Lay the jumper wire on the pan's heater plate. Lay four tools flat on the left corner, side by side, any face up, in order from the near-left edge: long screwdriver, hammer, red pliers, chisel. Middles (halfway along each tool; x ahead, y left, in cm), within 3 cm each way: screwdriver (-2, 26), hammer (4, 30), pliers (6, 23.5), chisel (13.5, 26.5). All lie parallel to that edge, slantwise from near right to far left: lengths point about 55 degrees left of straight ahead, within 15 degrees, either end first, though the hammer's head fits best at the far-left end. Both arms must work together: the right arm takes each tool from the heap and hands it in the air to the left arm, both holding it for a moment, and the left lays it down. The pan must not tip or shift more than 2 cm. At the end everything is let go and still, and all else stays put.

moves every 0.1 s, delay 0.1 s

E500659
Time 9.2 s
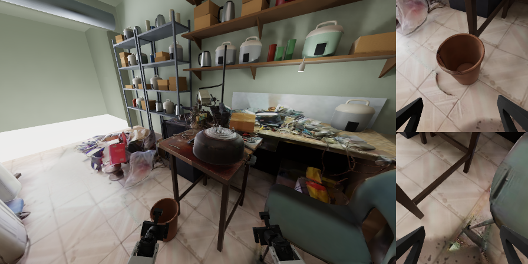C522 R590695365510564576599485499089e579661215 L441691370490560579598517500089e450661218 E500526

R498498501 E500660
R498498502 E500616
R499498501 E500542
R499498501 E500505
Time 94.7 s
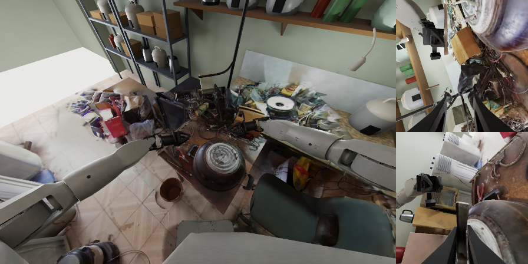C553 R546655369403525497522589540012e636594280 L488652354591525534468593517032e382605249 E500554

R467486501497498516490 L515492500508505494500
R474491502497499512490 L512494501506504495500
R469493499497498512490 L516496502504503496500
R469487501497499515490 L519494503505504496500
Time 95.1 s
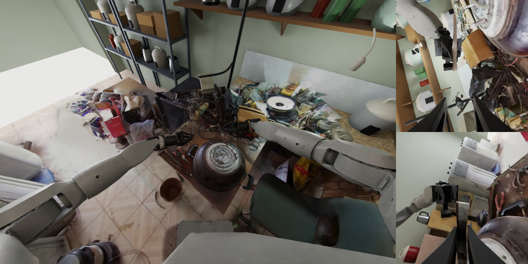C553 R534651369401508495506593537012e629599283 L493650353594515530476594526032e385608250 E500554

R473488503498499513490 L517493504505503496500
R476491500498498511490 L518495504503501498500
R480491500499499510490 L517498504
R484490502499500508490 L515499504501501499500
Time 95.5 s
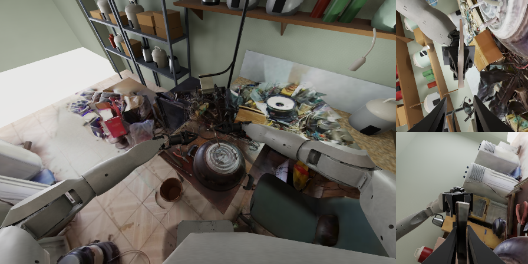C553 R523648368401490492488594533012e619604286 L501649354596510527482593532032e390612254 E500554

R487491501499500507490 L512497505
R490491502499500506490 L510497504
R493492502499500505490 L507496503
R494492502500500504490 L506498502
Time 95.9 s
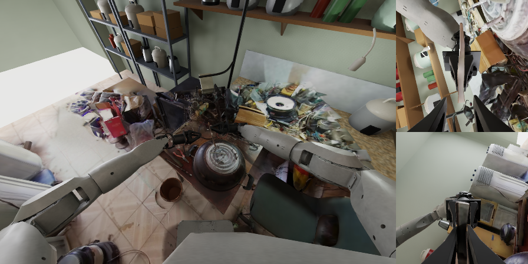C553 R518647368402482492481593531012e614607287 L505650355596508526483593533032e393613256 E500554

R494491502500500505490 L507499502e506504500
R493490502500499505490 L508498503
R492492502500499505490 L509498502
R494493502500500504490 L505499500
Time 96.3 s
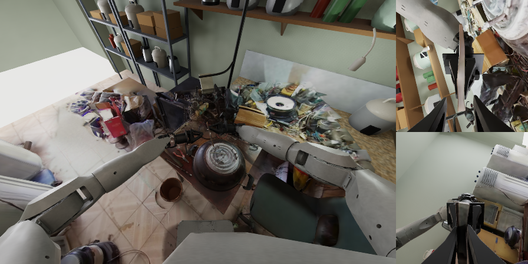C553 R515647368403478492476592530012e612608287 L508649356596509527483593533032e395615257 E500554

R497494501
R501494501e501495502
R502493502e502494502
R502494502
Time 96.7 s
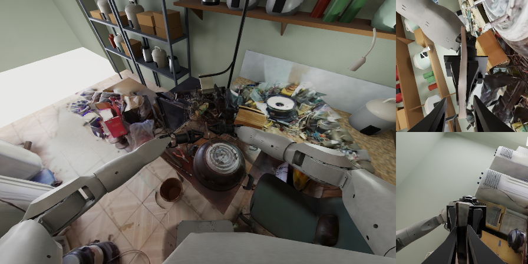C553 R514648367403476492474592529012e610609288 L509649356596508526483593533032e395615257 E500554

R502490504
R502493503
R501498500
R500498500
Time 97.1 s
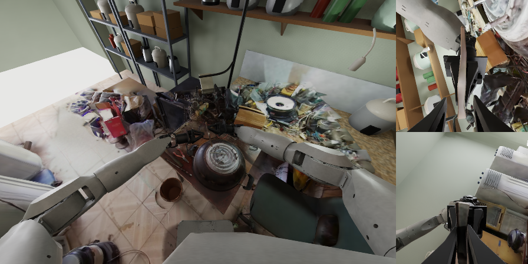C553 R514647368404475492474592530012e610609288 L509650356596509526483593533032e395615257 E500554

R500498500
R500497501
R500497501
R500498501
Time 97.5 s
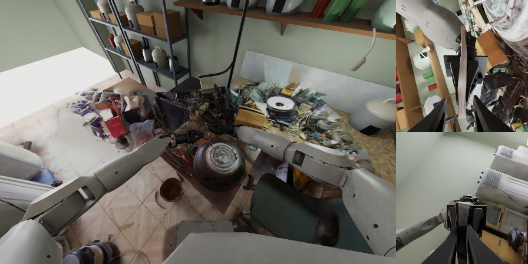C553 R514647368404475492474592530012e610609288 L509650356596509526483593533032e395615257 E500554

hold
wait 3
L505499502
L509499504
L517499507
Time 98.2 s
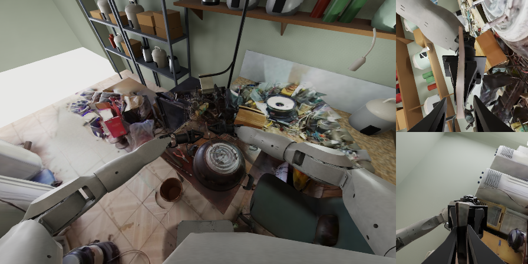C553 R514647368404475492474592530012e610609288 L509650357596509527482593533032e396616257 E500554

L523497509
L520496508
L516494505
L508496503501500500468
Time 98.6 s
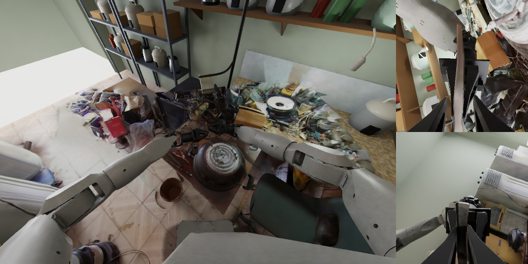C553 R514647368404475492474592530012e610609288 L515651359596508527483593532032e401618260 E500554

L502498502501500501468
L499497502501500501482
L499496502501500500486
L499497503501500500486
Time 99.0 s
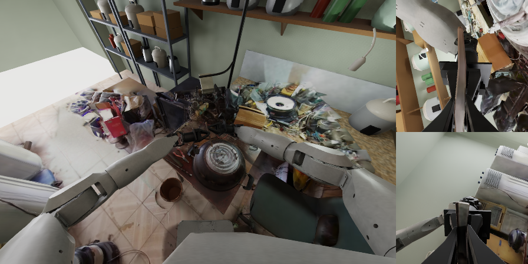C553 R514646368404475492473592529012e610609288 L518651359596508526483593533014e402619261 E500554

L499497502501500500486
L499497502
L499497502
L500497501
L500498501
R500498499500500499516 L500498501
R500498499500500500516 L500498501
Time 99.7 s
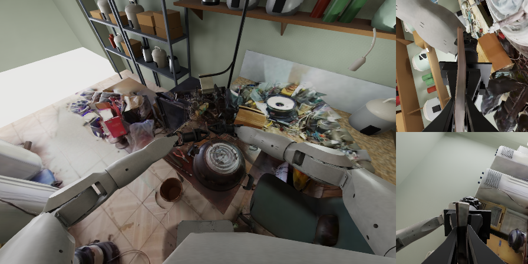C553 R514646368404475492473592530013e610609288 L518651359596509526483593533014e402619261 E500554

R499498499500500500514
R500499500 L501496499
L502496499
L501496499
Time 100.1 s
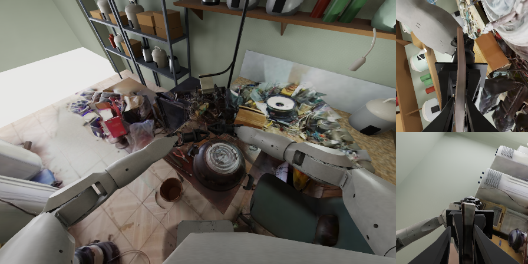C553 R514646368404475492473592530027e610609288 L517652359596510526482593533014e402619261 E500554

L501496499
R504499501 L498496499
R508500502 L495497498
R517499504 L483499498498498502490
R526498506 L474500498497497503490
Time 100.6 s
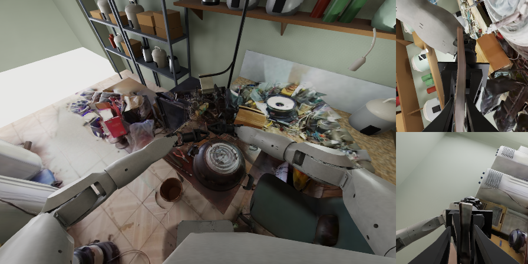C553 R515646368404474492473592530027e611608288 L517651359596509526482593533014e401618260 E500554

R529495506 L468503501494495506490
R527494504 L466510504490493510490
R524493500 L470511505489492511490
R521492498 L473509507489491512490
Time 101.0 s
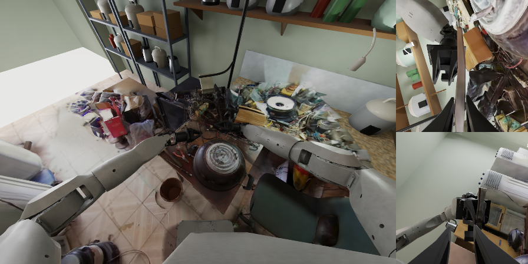C553 R525644370404474493473592530027e615606287 L505653361592522533470593521014e394614257 E500554

R519490498 L473509508488491512490
R519490498 L474507508488491511490
R518489498500499500540 L474507509488491512490
R517488498500499500540 L474504511489491512490
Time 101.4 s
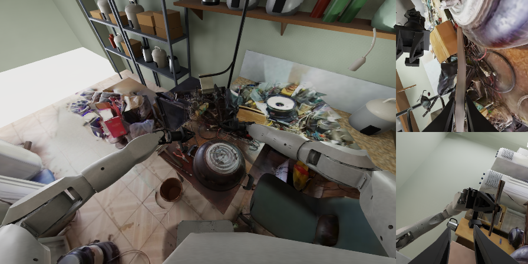C553 R531642370404474493473592530027e620604286 L495658363582542538454589502014e390610255 E500554

R513485498500500499528 L473503513490491512490
R511482498500500500509 L473504513490491512490
R510481499 L474505512489491512490
R509480500 L474506512489490512490
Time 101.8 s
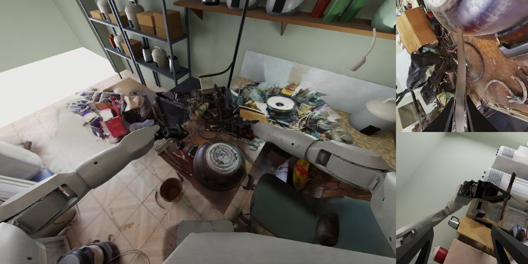C553 R536638368404475492474592529069e625601284 L485662367568562539440578480014e388607257 E500554

R508480499 L476509511489490512490
R508480499 L478513509489491512490
R507485499 L485518506489491512490
R505489500e508487501 L490523504488491512490e517508512
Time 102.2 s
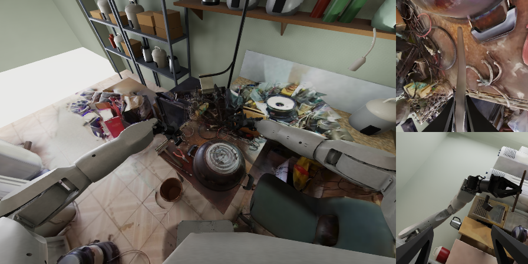C553 R539631368404474492473592529069e630598283 L473666371550579536432561459014e388605261 E500554

R502494500e504489503 L494527501488491511490e521511513
R501495501 L497529500488491511490
R500496501 L494529500488491512490
R500497500 L492526503488491512490
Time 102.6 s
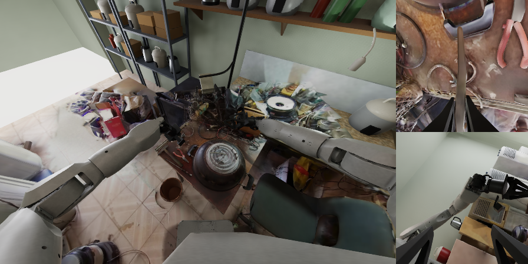C553 R540629368404475492473592529069e632596283 L468679371528593525431537438014e397609267 E500554

R500497500 L493526502488490511490
R500498500 L493526502488490512490
R501498500 L494526502489491512490
R501498500 L495526503489492511490
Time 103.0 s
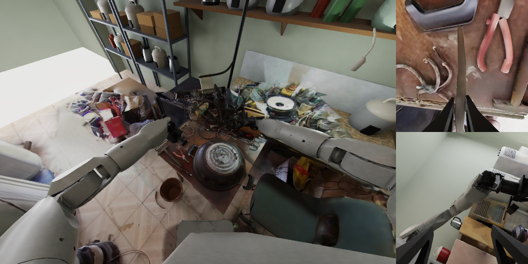C553 R540629368404475492473592529069e632595283 L464691371509599511436514424014e406612273 E500554

R501498501 L497527502492494508490
L497528501494496506490
L499526499497498503490
R499498500 L499524499
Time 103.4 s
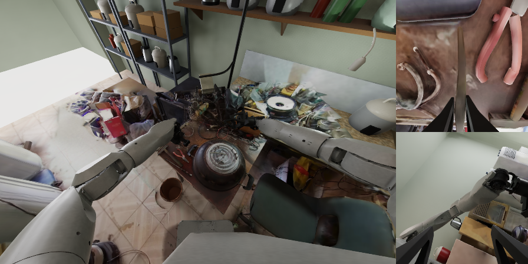C553 R540629368404475492473592529069e632595283 L463702372499600501442500419014e416615279 E500554

L499518498
L498513497
L498507496498501501514
L499504497499501501509
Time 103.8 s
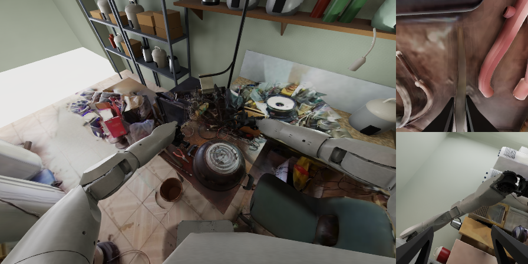C553 R540629368404475492473592529069e632595283 L462708372498600501443499418015e420616279 E500554

L500502497499501501508
L499501497
L497492498
L497483499
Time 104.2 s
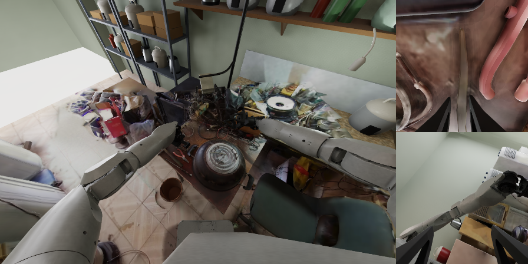C553 R540629368404475492473592529069e632595283 L462709372498600500442499418023e420616279 E500554

L498471500499500499540
L495462502499499498540
L492466503499499498533
L494467502497500497514
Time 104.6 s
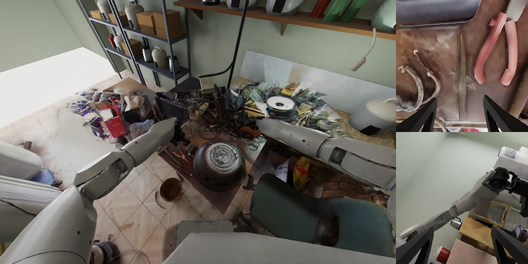C553 R540629368404475492473592529069e632595283 L463698372500600499442499419060e416614279 E500554

L497466498495500495505
L499462498495501493500
L498474501497500496500
L495479501497500497500
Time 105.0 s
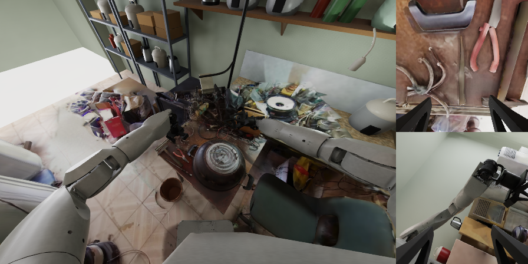C553 R540629368404475492473592529069e632595283 L464686371508599493442499419069e412611280 E500554

L498479498496500496500
L499479497496500495500
L499482498497500496500
L497485499498500498500
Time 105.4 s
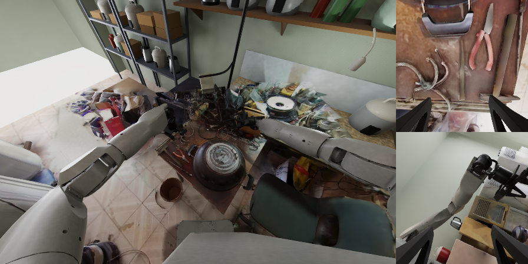C553 R540628368404475492473592529069e632595283 L464677371515598488442499418069e410608280 E500554

L497489500498501499500
L499491499498501499500
L499491499498500498500e494488504
L498491499e492487504
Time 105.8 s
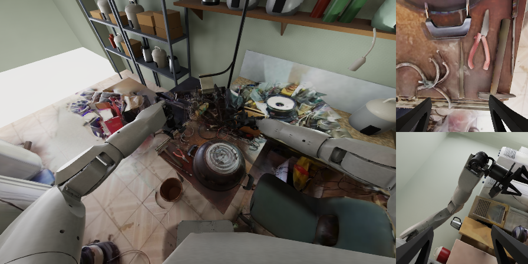C553 R540628368404475492473592529069e632595283 L464673371518597486442499419069e409607281 E500554

L494489502499500500500
L495489502
L498492500499500499500
L498496499
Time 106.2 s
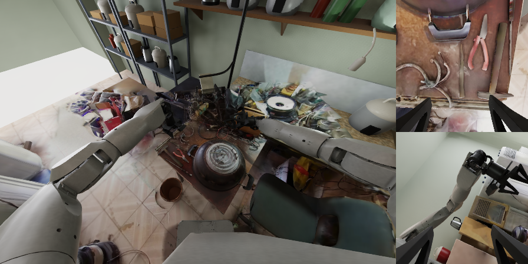C553 R540628368404475492473592529069e632595283 L464670371520597484442499419069e408604282 E500554

L498499499e496493501
L497500499e497493501
L496498500
L498498500
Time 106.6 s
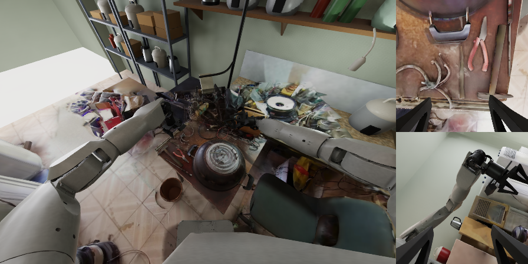C553 R540628368404475492473592529069e632595283 L464669371520597484442499419069e407602283 E500554

L499500498
hold
hold
hold
hold
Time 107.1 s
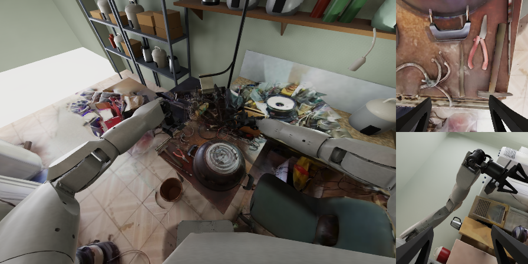C553 R540628368404475492473592529069e632595283 L463669372520597484442499418069e407602283 E500554

hold
hold
hold
hold
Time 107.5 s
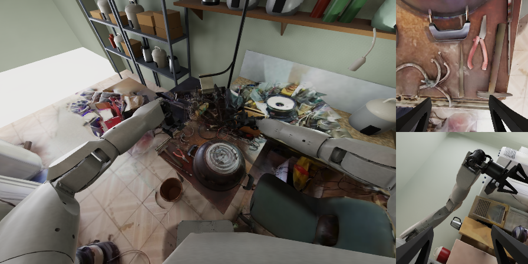C553 R540628368404475492473592529069e632595283 L463669371520597484442499419069e407602283 E500554

hold
hold
hold
hold
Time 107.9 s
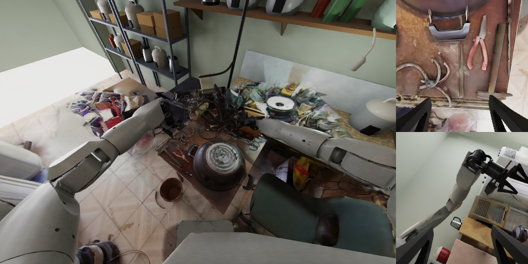C553 R540628368404475492473592529069e632595283 L463669371520597484442499419069e407602283 E500554

hold
hold
hold
hold
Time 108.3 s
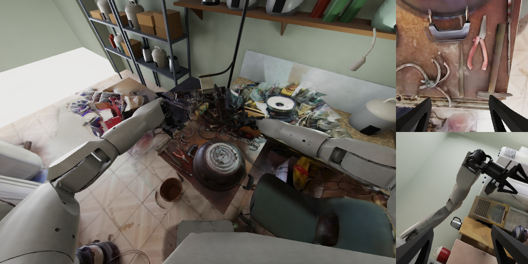C553 R540628368404475492473592529069e632595283 L463669371520597484442499419069e407602283 E500554

done
